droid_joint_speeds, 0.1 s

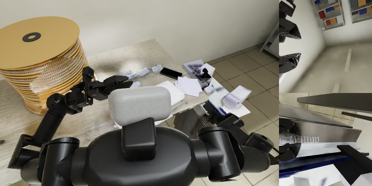R joints -13 -54 35 -66 -28 12 4, 498 -539 -211, 70 -10 -71, 33 -84 43, 17. L joints -19 48 -9 -123 159 53 3, 291 28 410, -4 -92 39, -28 38 88, 36. Camera -144 1 849, 65 -2 -76, -6 -100 -2

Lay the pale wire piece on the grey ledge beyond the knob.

[-0.02, -0.01, 0.03, 0.00, -0.02, -0.01, -0.01, 0.99, 0.00, 0.00, 0.00, 0.00, 0.00, 0.00, 0.00, 0.61]
